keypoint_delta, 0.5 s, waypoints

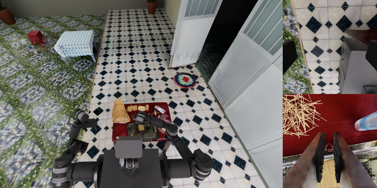R 12 1178 592, 2 95 30, 100 0 -6, 9. L -473 1107 452, 1 100 -3, 100 -1 6, 86. Camera 1234, 0 79 62, 100 0 0

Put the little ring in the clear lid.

R612476463501499499492499502 L500500500500500500500500500
